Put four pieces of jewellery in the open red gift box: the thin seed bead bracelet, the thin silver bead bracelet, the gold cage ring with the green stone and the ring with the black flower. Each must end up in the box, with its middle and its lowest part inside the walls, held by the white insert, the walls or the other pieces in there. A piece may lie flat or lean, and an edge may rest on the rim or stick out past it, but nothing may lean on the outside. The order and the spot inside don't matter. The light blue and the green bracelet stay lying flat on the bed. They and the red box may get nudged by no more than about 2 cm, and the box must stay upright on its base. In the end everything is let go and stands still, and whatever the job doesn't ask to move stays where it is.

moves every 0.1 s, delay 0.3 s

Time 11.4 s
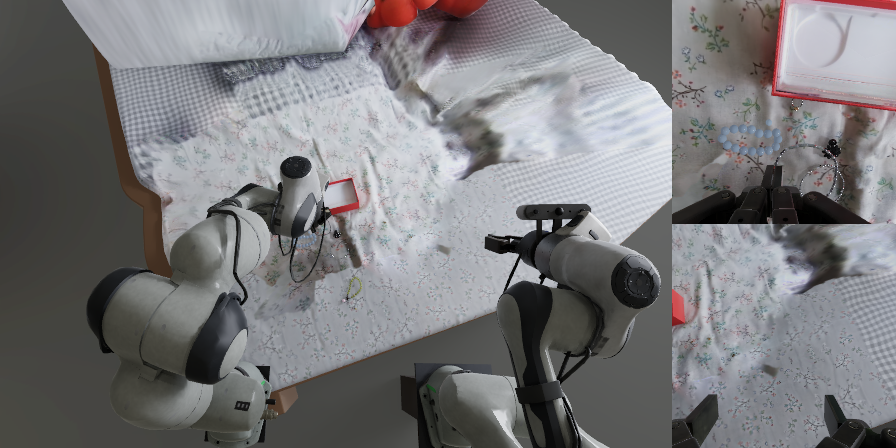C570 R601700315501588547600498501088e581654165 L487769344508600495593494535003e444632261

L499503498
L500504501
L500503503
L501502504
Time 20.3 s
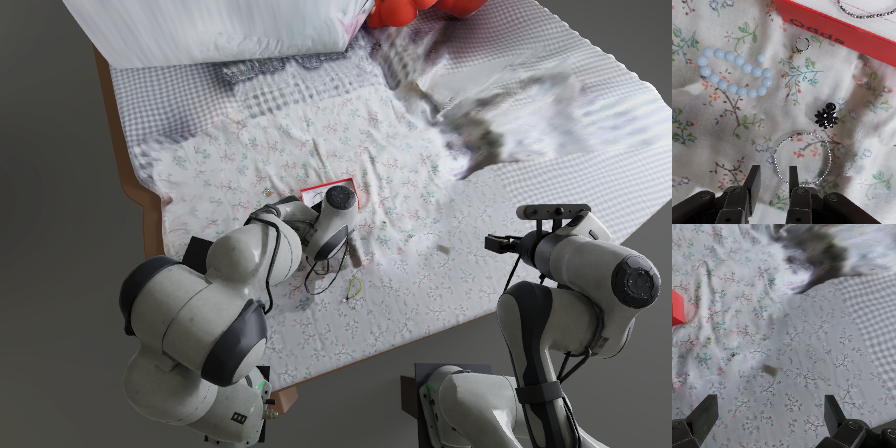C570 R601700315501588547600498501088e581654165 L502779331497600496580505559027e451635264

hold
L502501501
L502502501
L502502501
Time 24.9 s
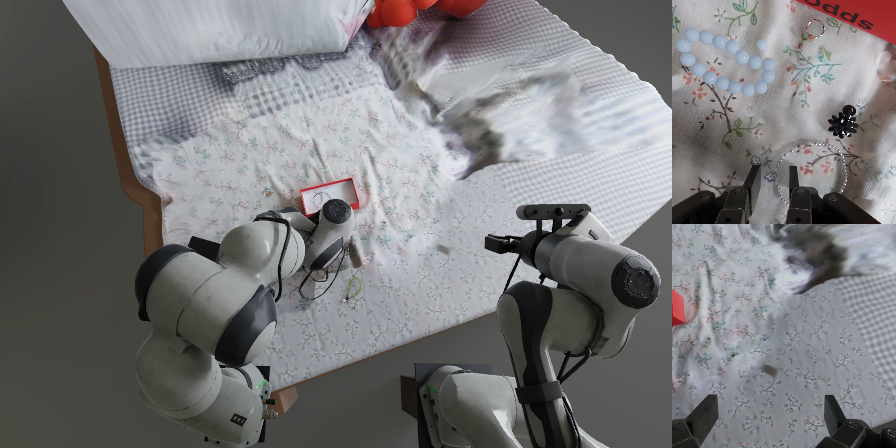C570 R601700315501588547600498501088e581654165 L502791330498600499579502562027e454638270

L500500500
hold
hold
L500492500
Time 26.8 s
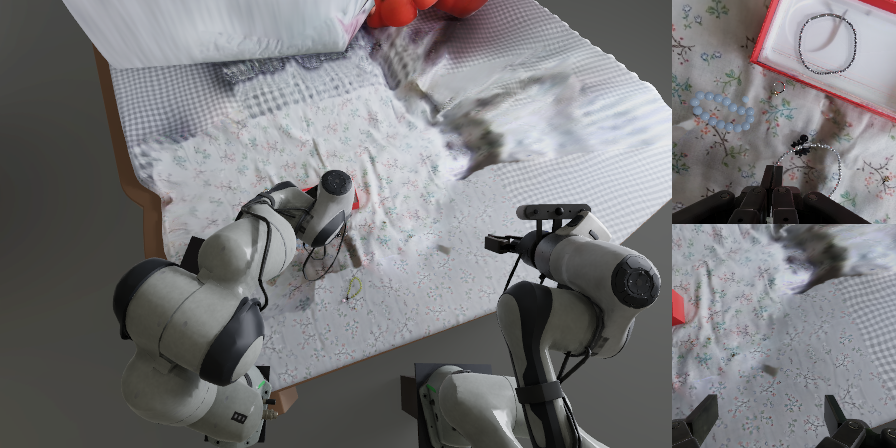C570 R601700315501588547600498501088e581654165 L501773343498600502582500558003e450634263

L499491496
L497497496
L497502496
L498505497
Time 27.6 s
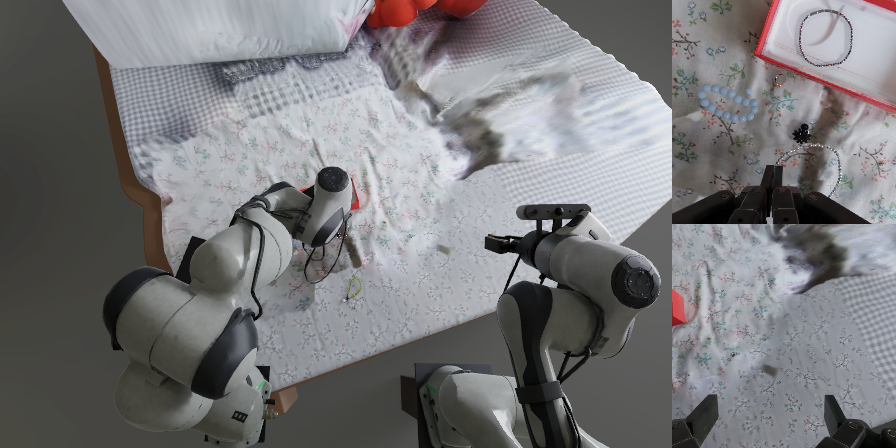C570 R601700315501588547600498501088e581654165 L501768341500600501582499557003e449632260

L502501502
L501501502
hold
hold
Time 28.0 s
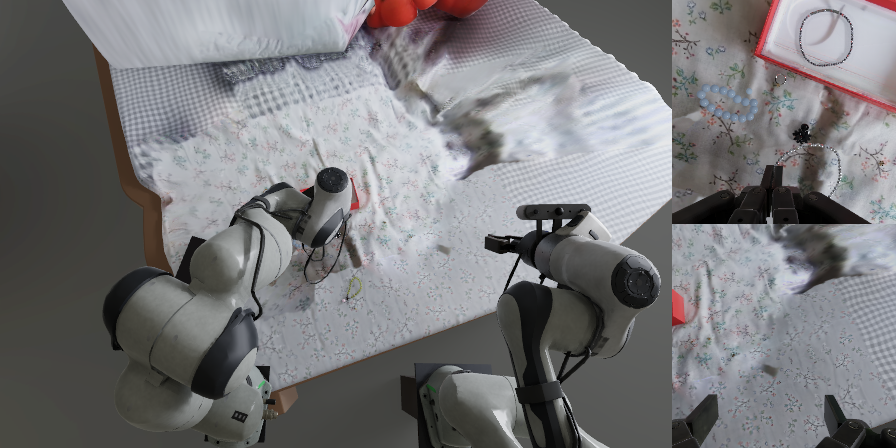C570 R601700315501588547600498501088e581654165 L501768341501600501582499557003e449632260

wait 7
L501501511500501500497
L502501522501502499497
L503501537501504499497
L504502549501505498497
L505503554501505498497
L505505556501505498497
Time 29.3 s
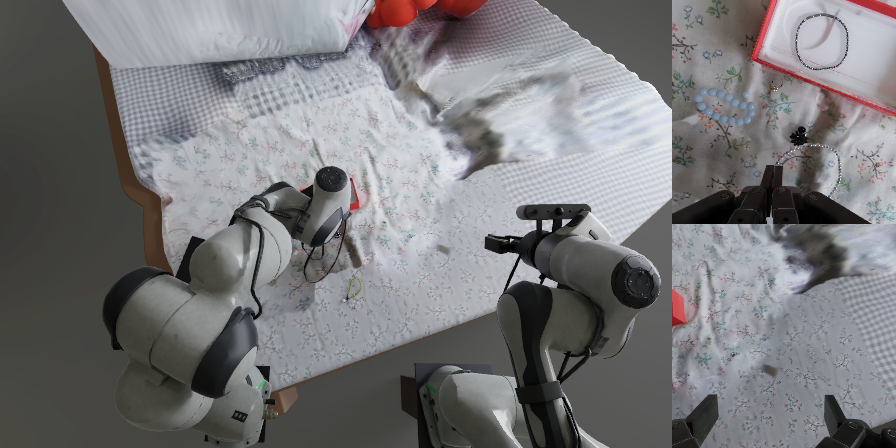C570 R601700315501588547600498501088e581654165 L501768343502600502583497556003e449633261

L506505556500505499497
L506505548500505499497
L506508546500505499497
L505510542500504500497
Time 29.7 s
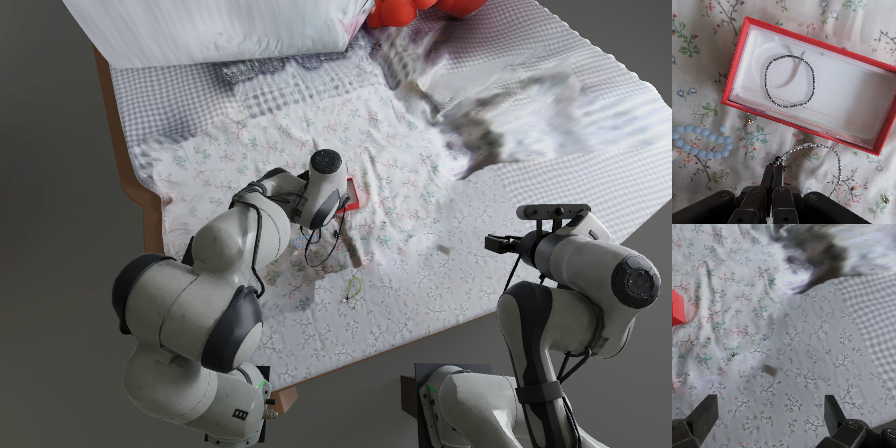C570 R601700315501588547600498501088e581654165 L501768357505600505585493552003e449636268

L504510534499503500497
L504515525
L503518516
L502519511
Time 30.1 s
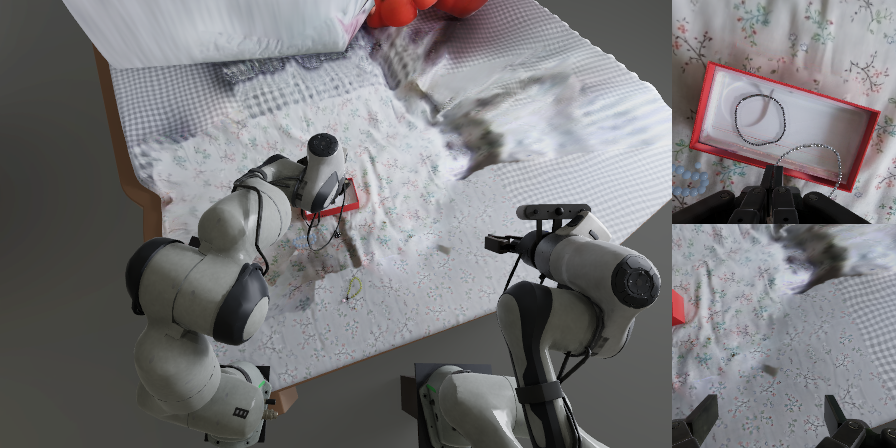C570 R601700315501588547600498501088e581654165 L502769369508600506587490548003e450641276

L502515509
L502513509
L502510508
L502510508
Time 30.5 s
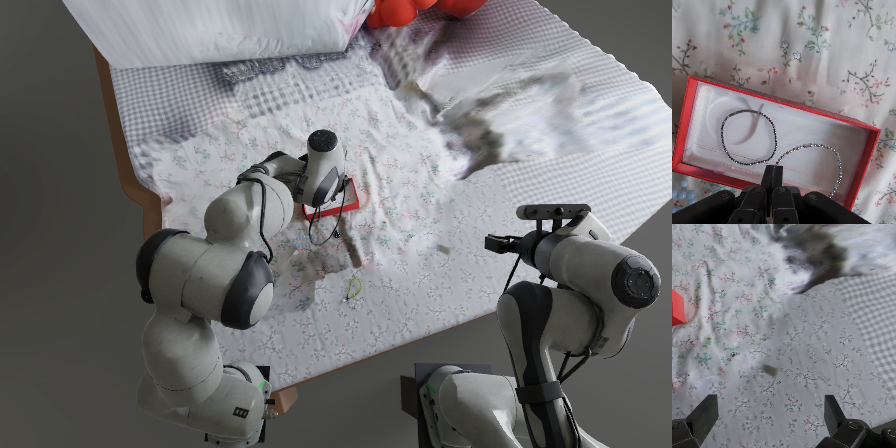C570 R601700315501588547600498501088e581654165 L502775372508600504587491548003e451645281

L501510508
L501508508
L501508508
L501508507501502502497
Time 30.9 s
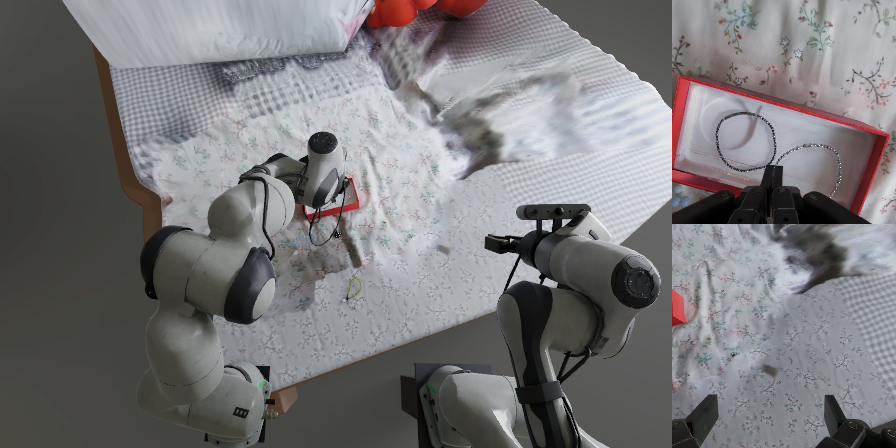C570 R601700315501588547600498501088e581654165 L502778373508600504587491548003e451646283

L501506507501502502497
L501504507501502502497
L501503508501502502497
L501502508501501502497
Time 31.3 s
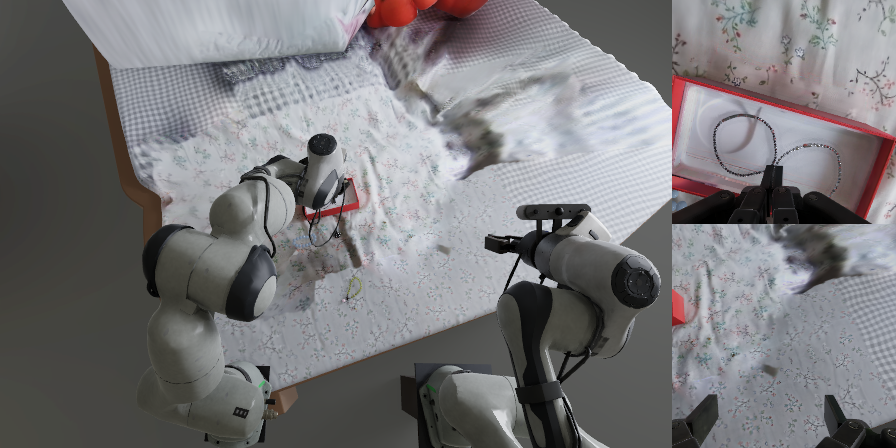C570 R601700315501588547600498501088e581654165 L502780373509600504587491548003e451647284

L501501508
L501501507
L501502506
L501502504
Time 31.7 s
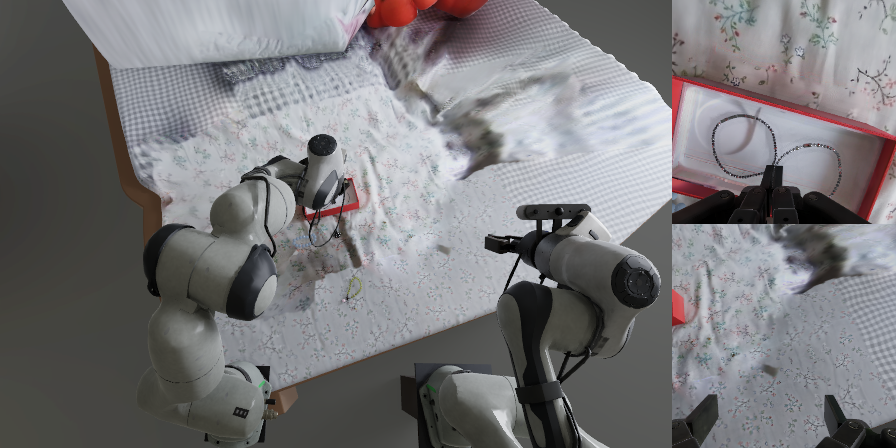C570 R601700315501588547600498501088e581654165 L502780373509600504587491548003e452647284

L500501502
hold
hold
L498499498
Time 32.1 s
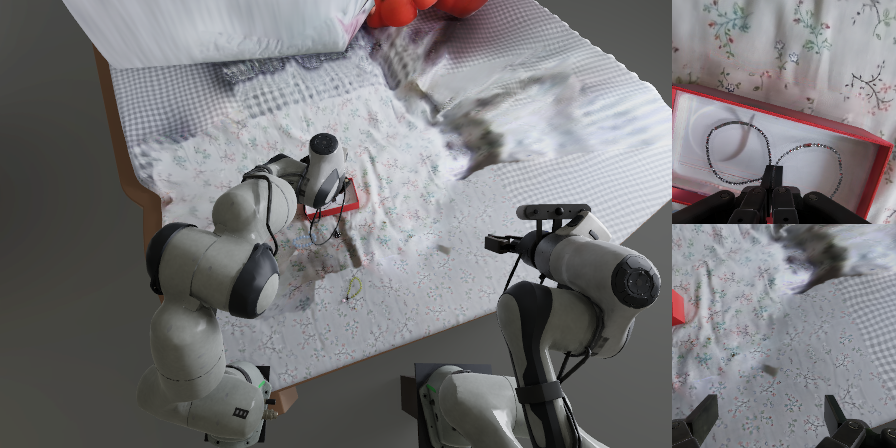C570 R601700315501588547600498501088e581654165 L503781375508600505588491547003e452648285

L499499498
L499499498
L500499498
hold
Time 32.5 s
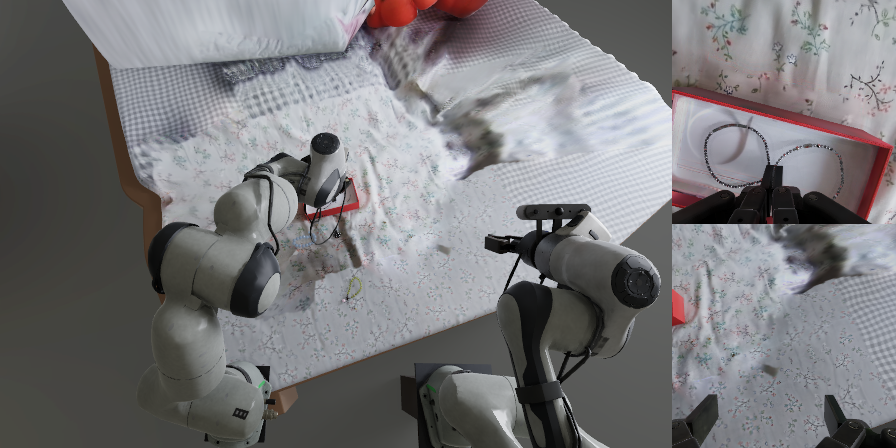C570 R601700315501588547600498501088e581654165 L503781375507600505588492546003e453649285

hold
hold
L500499499500500500524
L499499499500500500524
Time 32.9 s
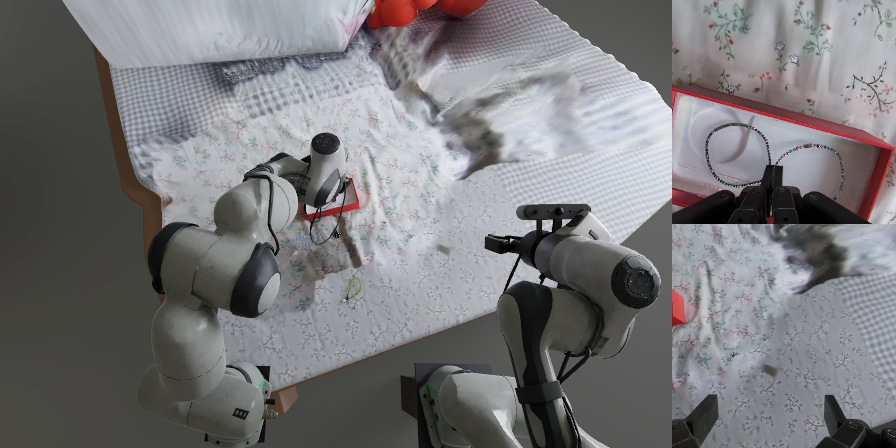C570 R601700315501588547600498501088e581654165 L503781375507600504588492547003e453649285

L499499499500500500524
L499499499500500500513
hold
hold
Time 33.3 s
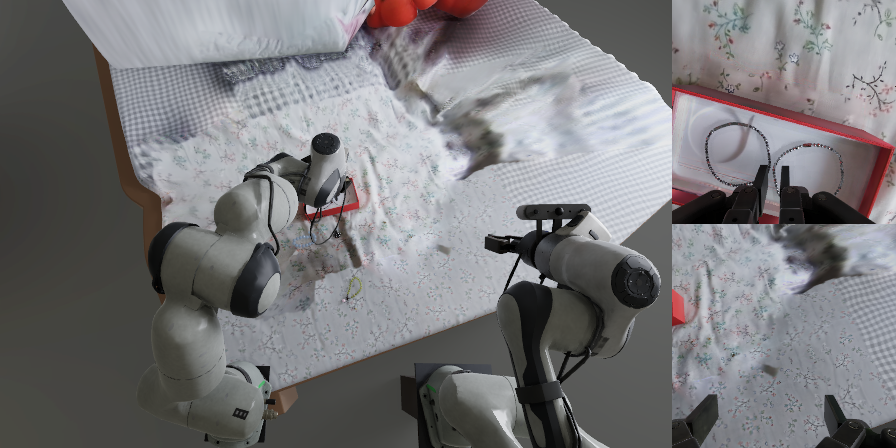C570 R601700315501588547600498501088e581654165 L503781375507600504588492547020e453649285

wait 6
L499489498500501500500
L500479497
L501470489500509501500
L502465480500516502500
L503474468500523502500
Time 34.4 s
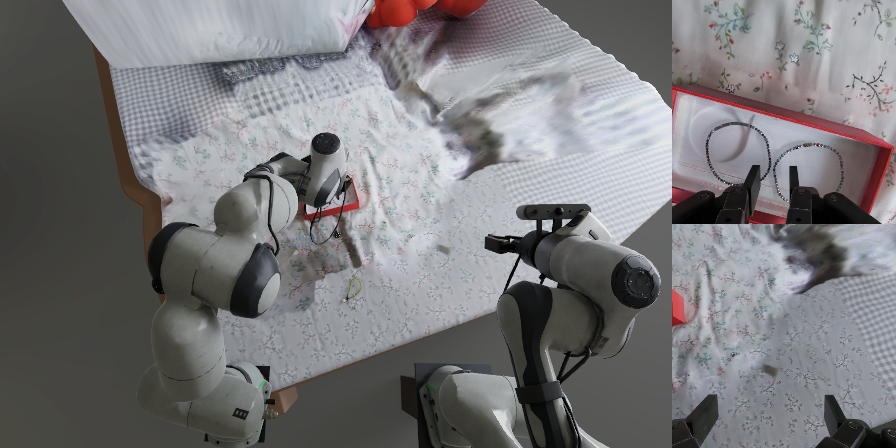C570 R601700315501588547600498501088e581654165 L502780375506600504588492547027e452648284

L503485458499525503500
L502500453499526503500
L500510454499526502500
L500511466499520501500
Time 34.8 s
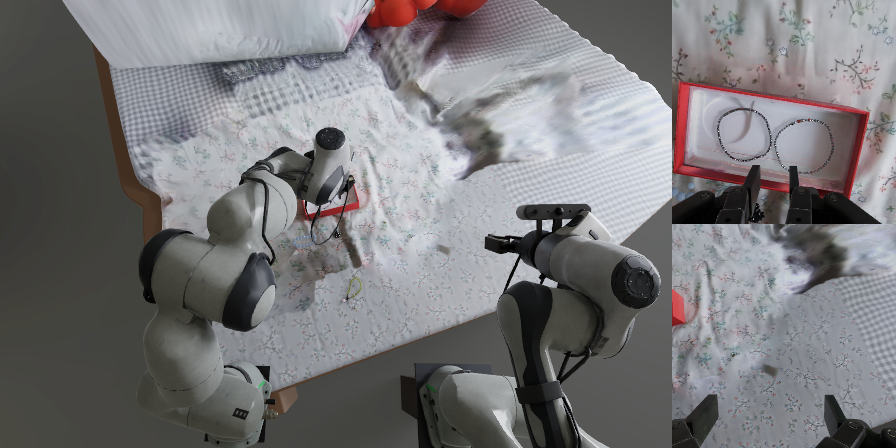C570 R601700315501588547600498501088e581654165 L504771369504600503595495532027e452643279

L500513474500518500500
L500512480501516500500
L501511482501515500500
L502508486501512499500
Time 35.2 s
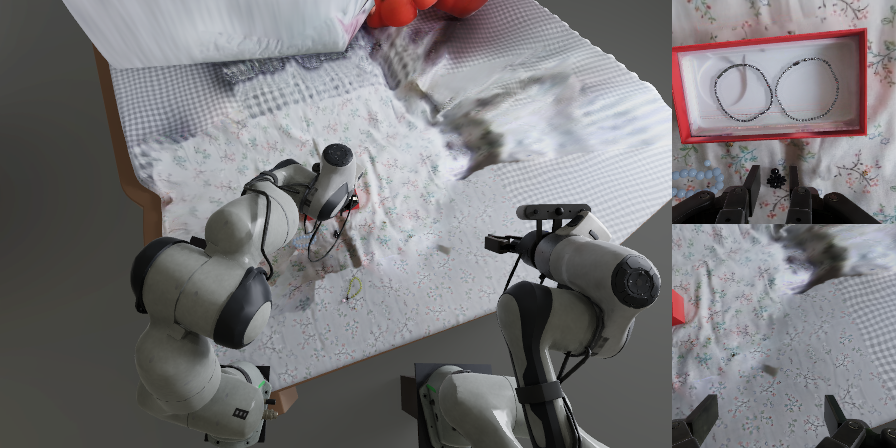C570 R601700315501588547600498501088e581654165 L505774357501600500599499512027e451640274

L503507488501511499500
L502505490501510499500
L502505491501509499500
L503504492501509499500
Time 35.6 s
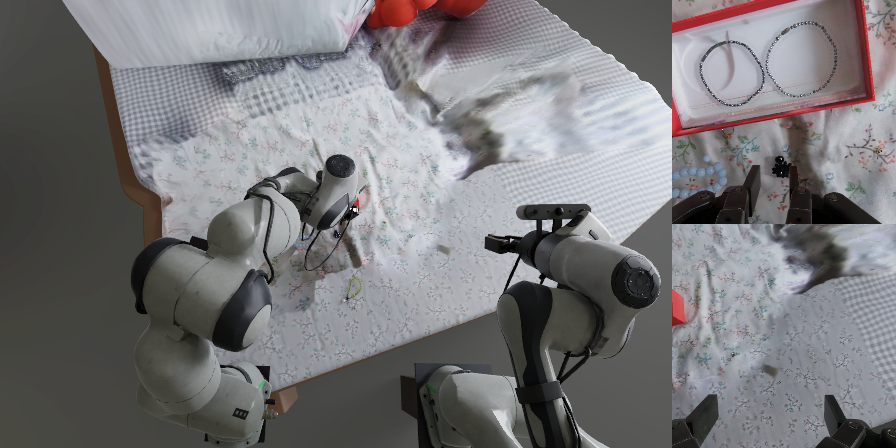C570 R601700315501588547600498501088e581654165 L505777352500600499600500502027e451640274

L503504493502508498500
L503504493502508498500
L503504493501508499500
L502502494501507499500
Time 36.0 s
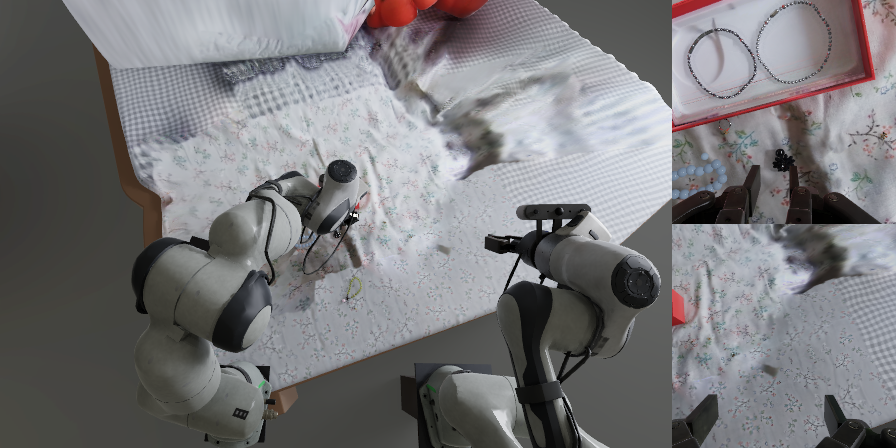C570 R601700315501588547600498501088e581654165 L505779350499600498600501495027e452640274

L503500497501505498500
L503500498501504498500
L503499499501503498500
L503499499502503498500
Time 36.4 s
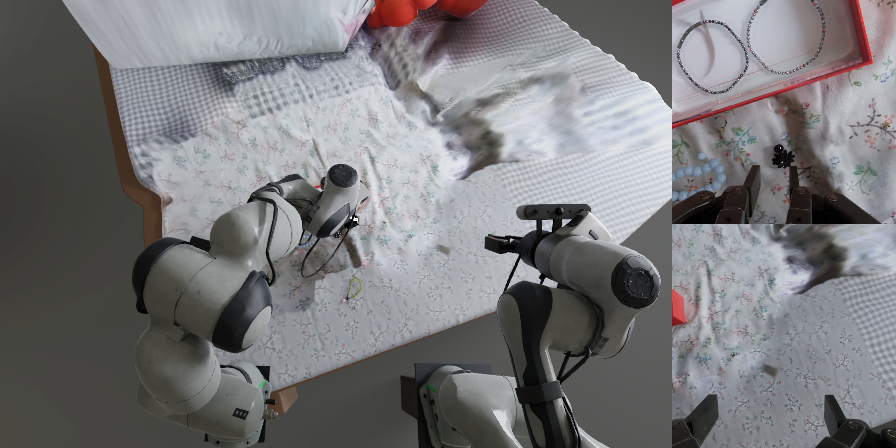C570 R601700315501588547600498501088e581654165 L505780348498600499600502491027e452640274

L503499499502503498500
L502499499501502498500
L501499498
hold
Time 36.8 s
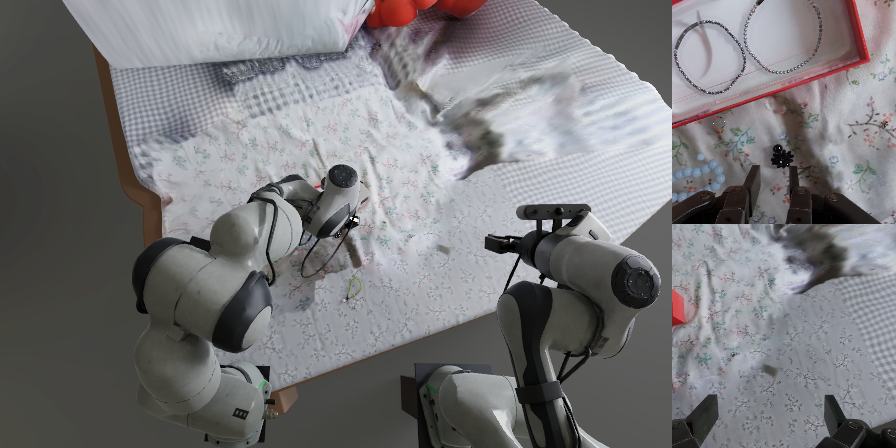C570 R601700315501588547600498501088e581654165 L505780348499600499599501490027e452640274

hold
hold
hold
hold
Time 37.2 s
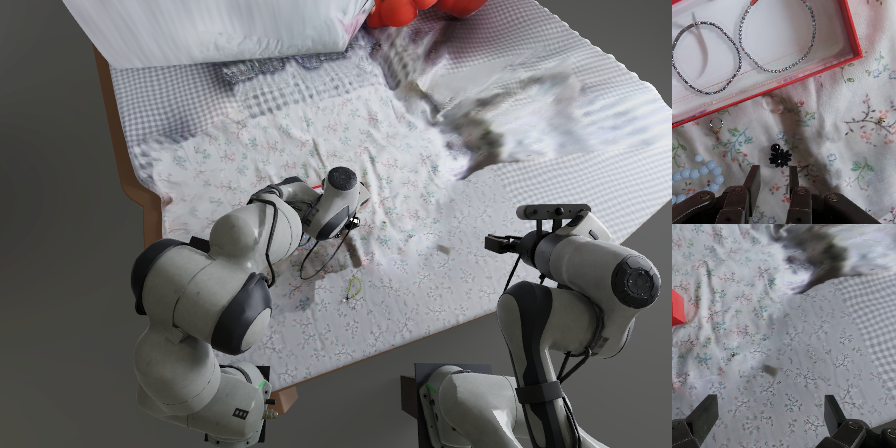C570 R601700315501588547600498501088e581654165 L505780348500600500599500488027e452639273

hold
L501510500499500500512
L502518500499500500512
L502520500500500500512
L503525501
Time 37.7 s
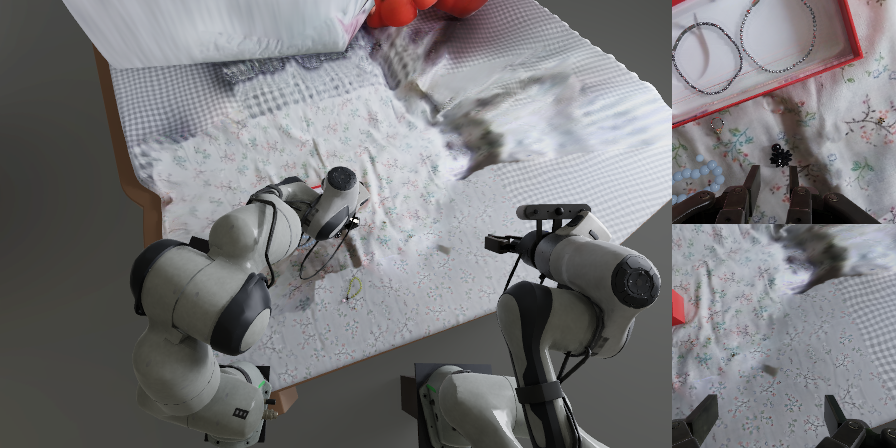C570 R601700315501588547600498501088e581654165 L505780348500600500599500488027e451639273

L503526503
L502526504
L502524506
L502522506
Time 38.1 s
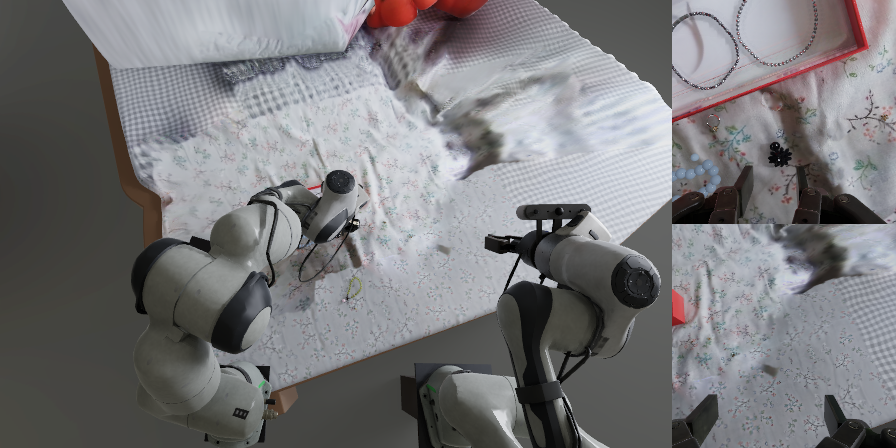C570 R601700315501588547600498501088e581654165 L505783346501600500599499488039e452640274

L502518507
L502516507
L502515508
L502515508
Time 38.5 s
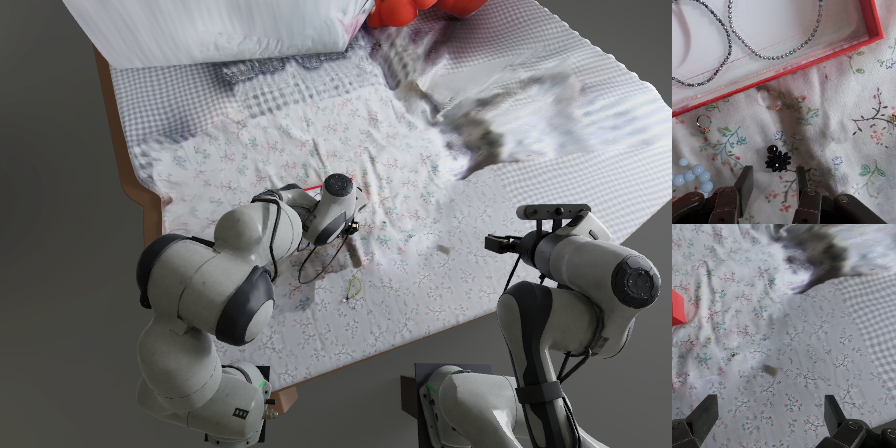C570 R601700315501588547600498501088e581654165 L505787346502600499599498488039e452642276

L502515508
L502515507
L502514507
L503514507
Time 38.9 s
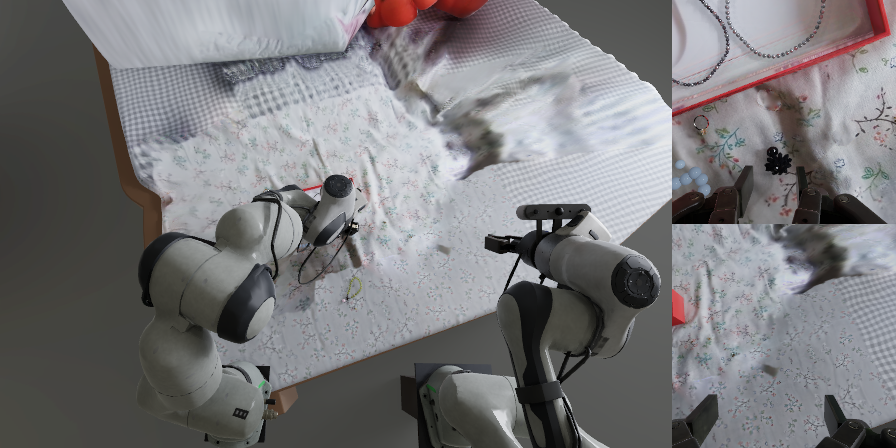C570 R601700315501588547600498501088e581654165 L505788346502600499599498488039e452642277

L503513508
L502513508
L502513508
L502512508
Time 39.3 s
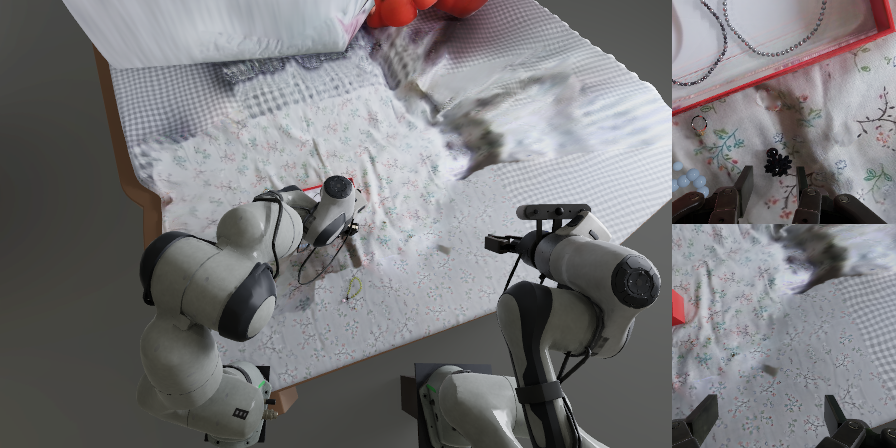C570 R601700315501588547600498501088e581654165 L505789346502600499599498488039e453643278

L503512508
L503511508
L503511508
L503510507
L504508506
L503505505
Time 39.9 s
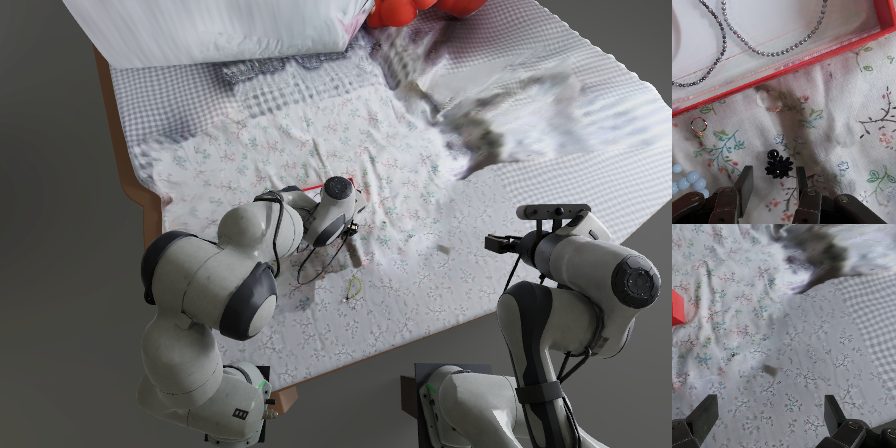C570 R601700315501588547600498501088e581654165 L505790346501600500599499487039e453643278

L501501503
hold
L498500499
L498500498
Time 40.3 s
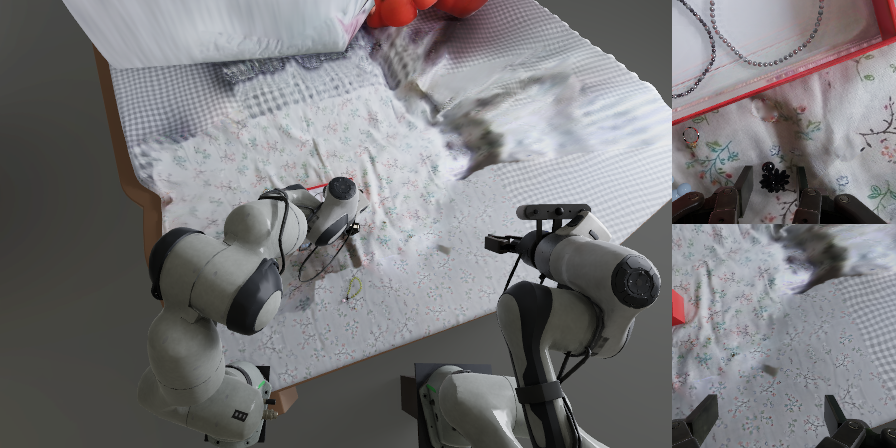C570 R601700315501588547600498501088e581654165 L506792348500600500599500488040e455645280

L498500498
L498500498
L498500498
L498500498
L498500498
L498500498
L498500498499500500460
L498500498499500500460
L498500498499500500461
L501501497499500499475
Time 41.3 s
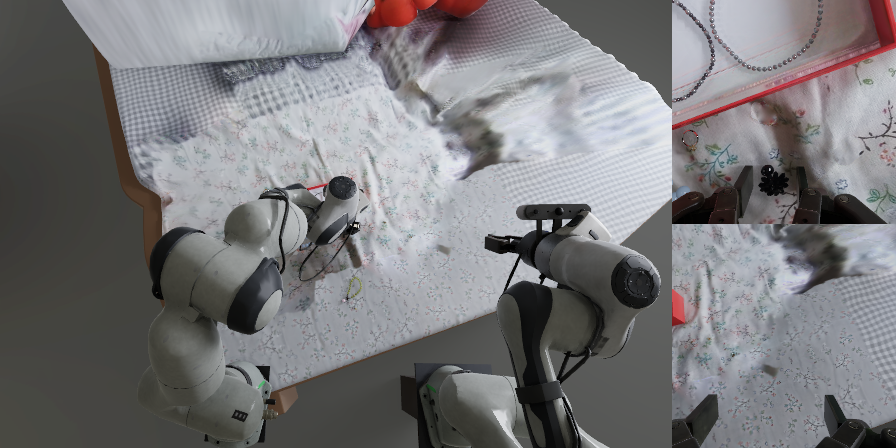C570 R601700315501588547600498501088e581654165 L506792348500600501599500488039e455645280

L501501497499500499475
L501501497499500499475
L501501497
L501501497
L501501497
L501501497
L501492497
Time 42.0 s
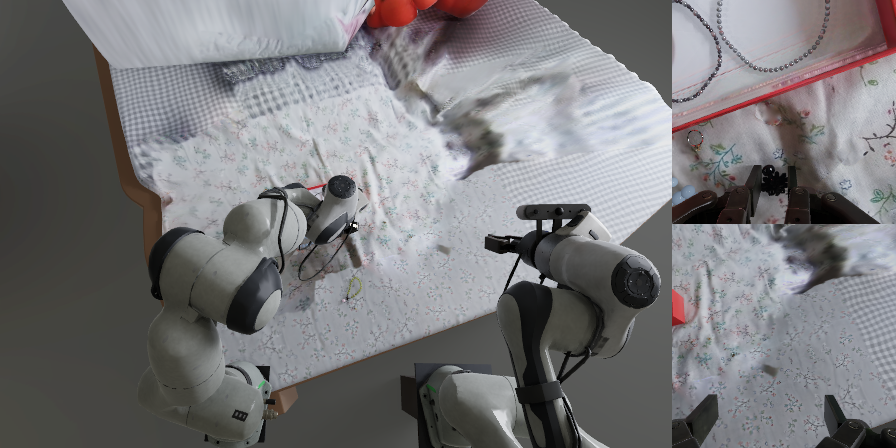C570 R601700315501588547600498501088e581654165 L505792348499600500599501488025e454645280

L501483498
L500465503500499499490
L498446510501497499490
L496433524502492499490
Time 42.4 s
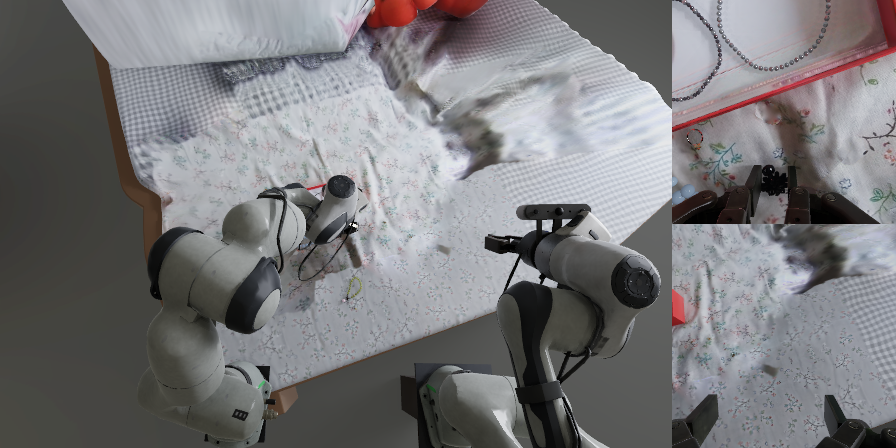C570 R601700315501588547600498501088e581654165 L505792348500600500599500488025e454645280

L493426536503488498490
L494436535503489498490
L495449530503490498490
L498467519502493499490
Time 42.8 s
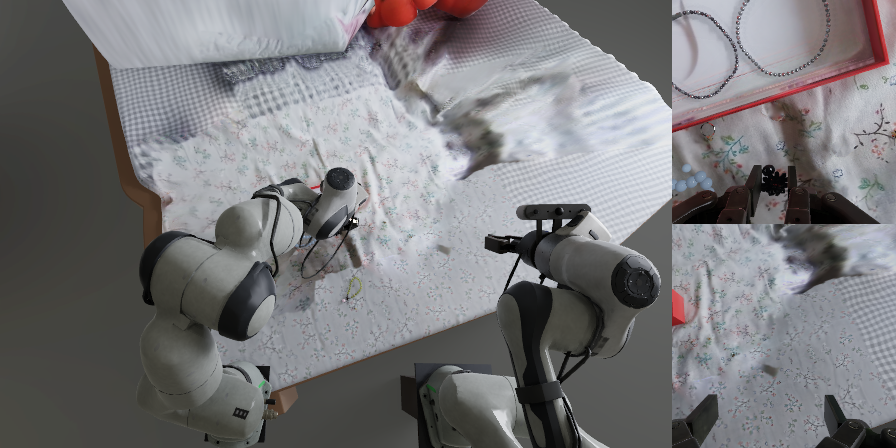C570 R601700315501588547600498501088e581654165 L505781351501600498600499495025e452642277

L501478511502496499490
L503484507501497499490
L503485506501497499490
L503485506501497499490
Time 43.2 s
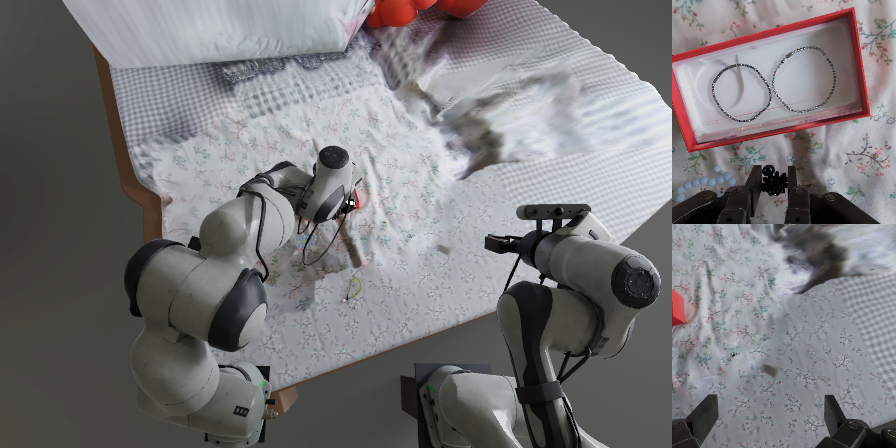C570 R601700315501588547600498501088e581654165 L503773357502600500600498501025e450639274

L503485506
L502485506
L501488504
L499492502
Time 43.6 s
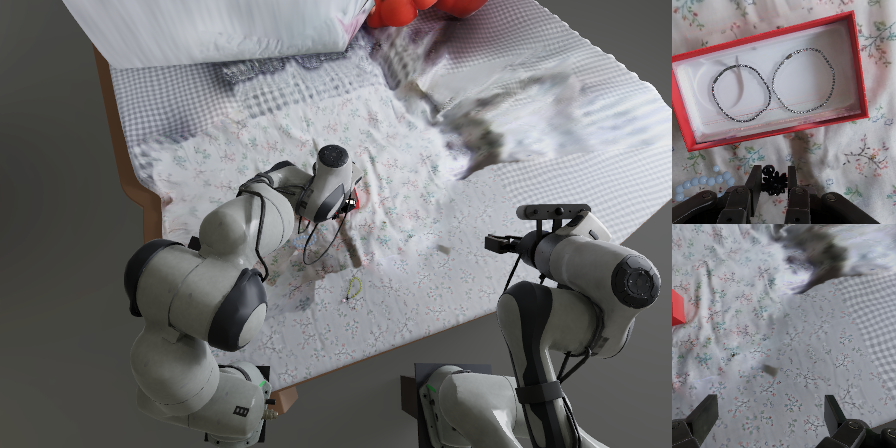C570 R601700315501588547600498501088e581654165 L503772357503600500600497502025e450639273

L499496499
hold
L500502498
L500503498
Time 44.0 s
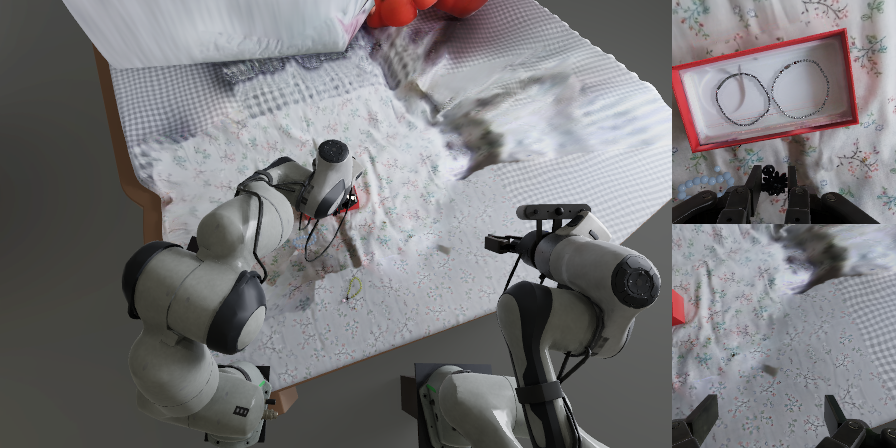C570 R601700315501588547600498501088e581654165 L503768359503600501600497503025e449639272

L499503498
L499502499
L499502499
hold
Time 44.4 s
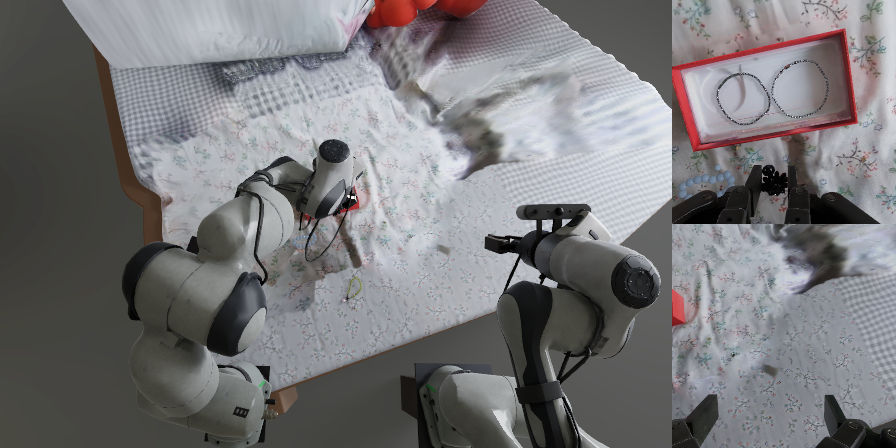C570 R601700315501588547600498501088e581654165 L504768359503600501600497503025e450638272

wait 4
L496500509501497499490
L491500516501493499490
L483502528502488498490
L479504538502484497490
L484505534502487497490
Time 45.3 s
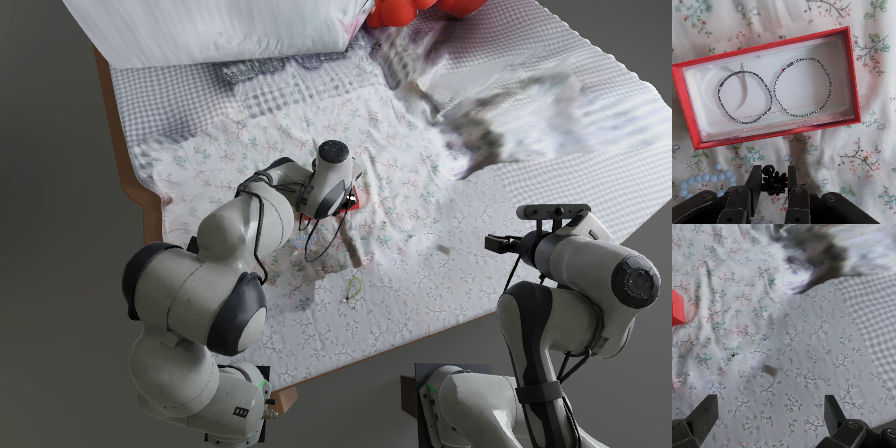C570 R601700315501588547600498501088e581654165 L502769359503600501600497506025e449638272

L488513533501487496490
L493521530501487496490
L497523526500489497490
L499525522500492498490
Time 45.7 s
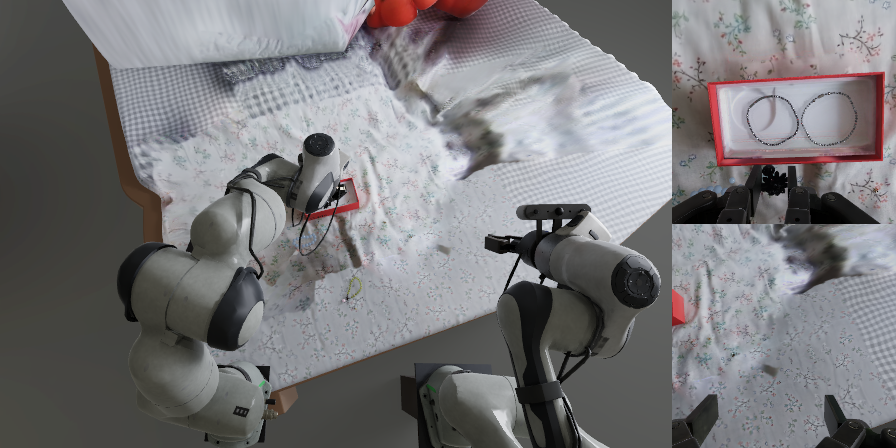C570 R601700315501588547600498501088e581654165 L496768366504600504598495518025e448639273

L502524519500495498490
L503522517500497498490
L504518515
L504516513
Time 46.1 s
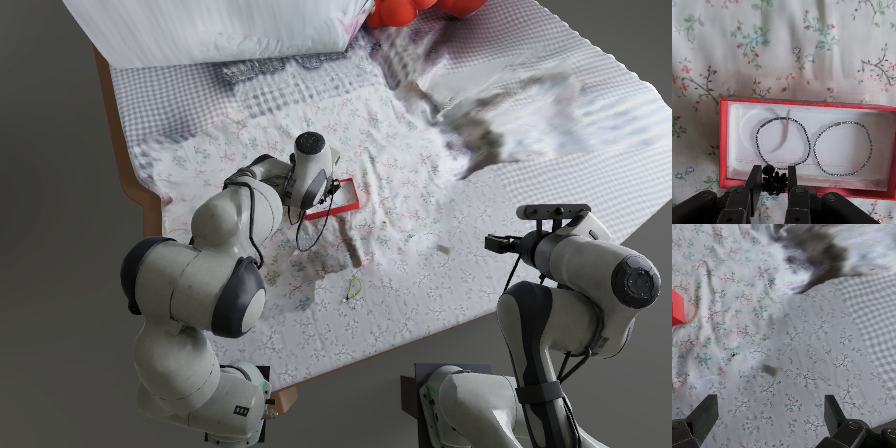C570 R601700315501588547600498501088e581654165 L492774371506600505595493529025e448641277

L504515513
L504515512
L503515512
L503514511
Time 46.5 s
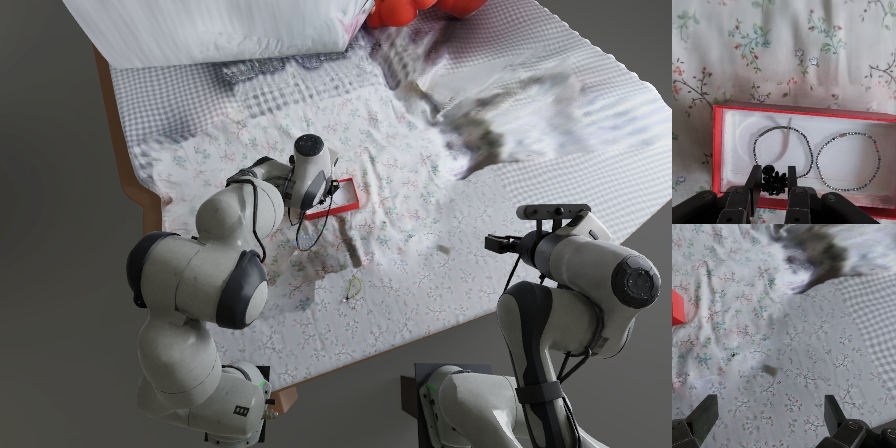C570 R601700315501588547600498501088e581654165 L492777372506600505595493530025e448643280

L503514511
L504512511
L504509511
L504508511
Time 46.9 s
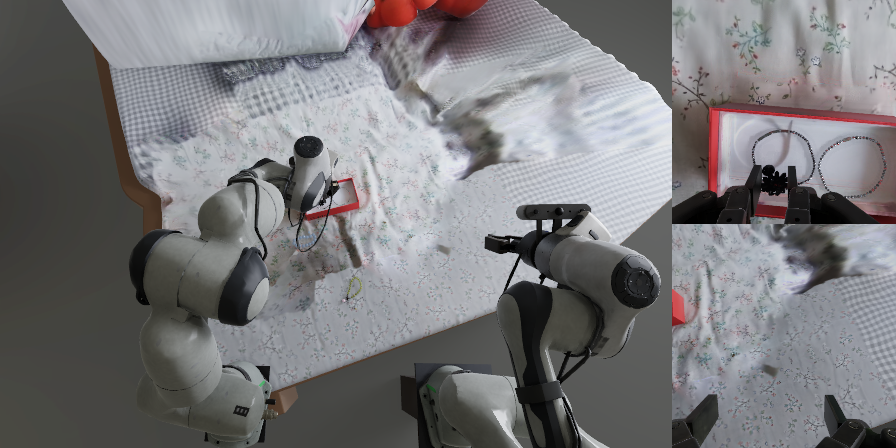C570 R601700315501588547600498501088e581654165 L492779372507600505595492530025e449644281

L504506511
L504506510
L504506510
L503507509
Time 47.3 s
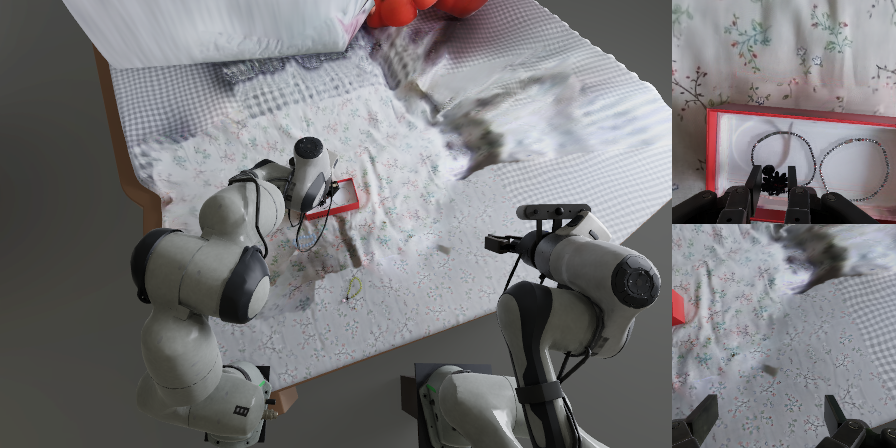C570 R601700315501588547600498501088e581654165 L492780372507600505595492530025e449645282

L502506507
L501504504
hold
hold
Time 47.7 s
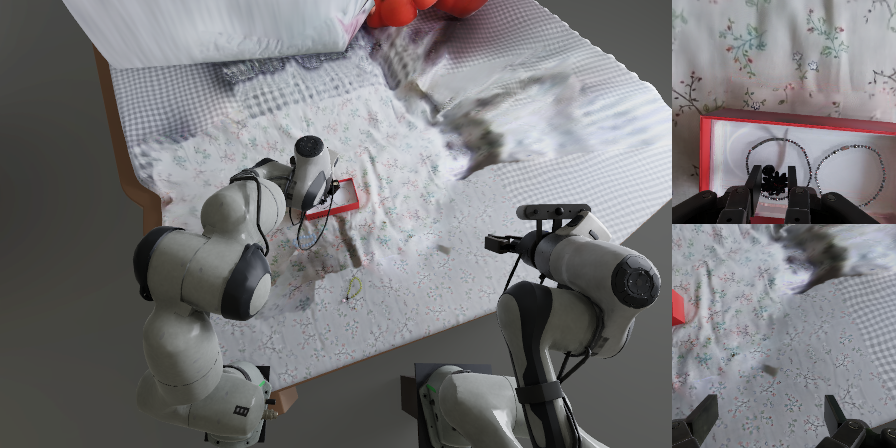C570 R601700315501588547600498501088e581654165 L493781374507600505595492531025e449646283

L499497499
L499497498
L499497498
L499497498
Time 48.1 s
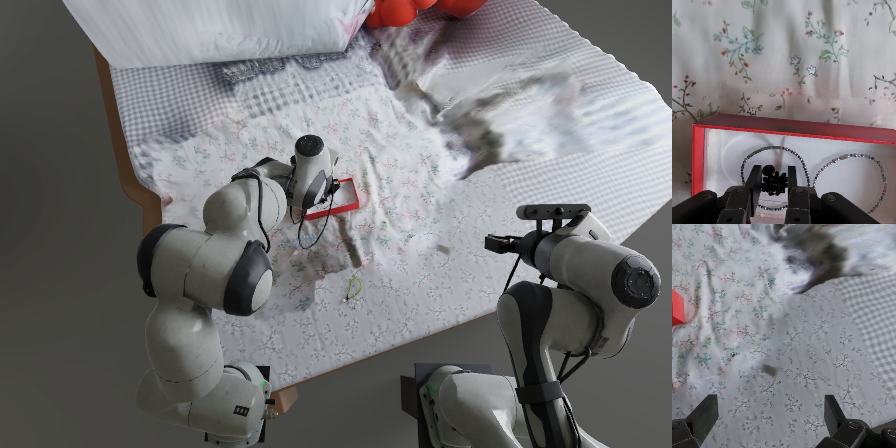C570 R601700315501588547600498501088e581654165 L493783375507600505595491531025e449647285

L498497498
L498497498
L498497498
L498497498
L498498498500500501515
L498498498500500501515
L498499497500500501515
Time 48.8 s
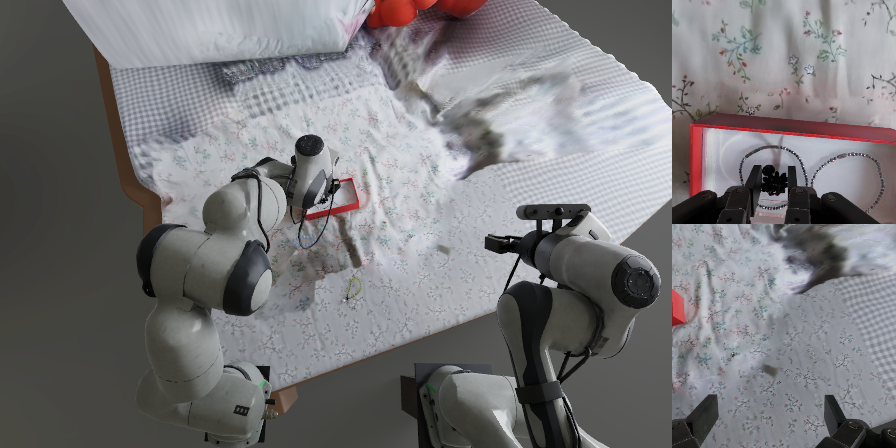C570 R601700315501588547600498501088e581654165 L494783375508600505595491531025e449647285

L498499497500499500510
L498500496
L498500496
L499500497
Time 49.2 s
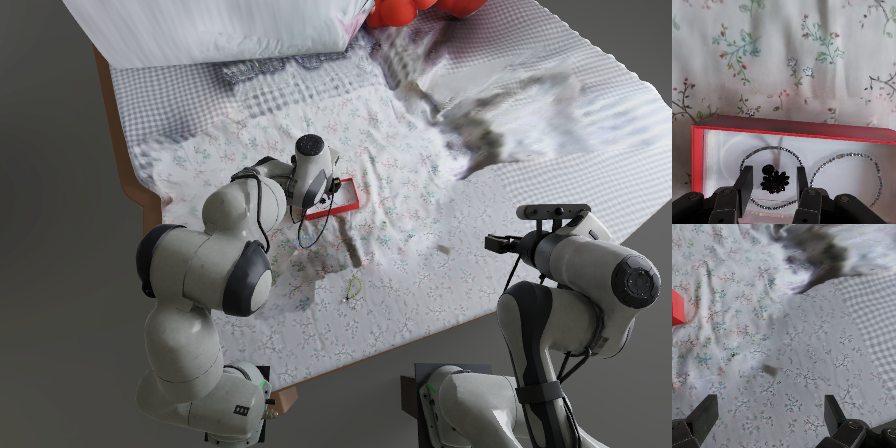C570 R601700315501588547600498501088e581654165 L494782375507600505595491530040e449647284

hold
hold
hold
hold
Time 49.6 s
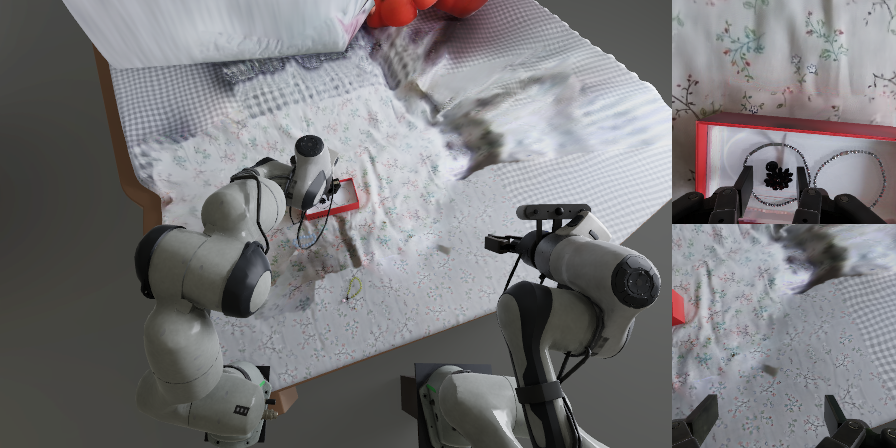C570 R601700315501588547600498501088e581654165 L493782374507600505595492531040e449647284

L498488502
L496476502
L483469504499499501500
L472467504
L463469505497499502500
